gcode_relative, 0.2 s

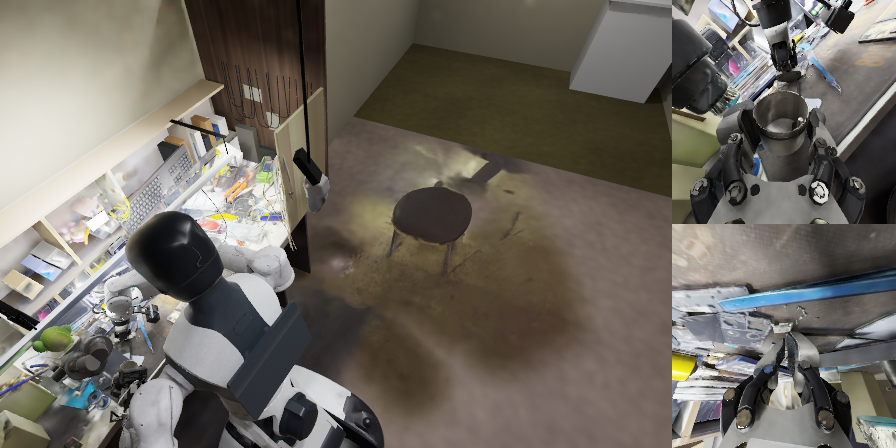R 446 132 12, 15 27 -95, -84 55 3, 2. L 300 208 64, 88 -47 -9, -45 -72 -53, 59. Camera -526 269 1293, 33 -59 -74, -87 -49 0

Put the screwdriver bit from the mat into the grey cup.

T1 G91 G1 X-0.1 Y0.8 Z1.2 A0.0 B0.0 C0.0 S0.0
T2 G91 G1 X0.0 Y0.0 Z0.0 A0.0 B0.0 C0.0 S48.3
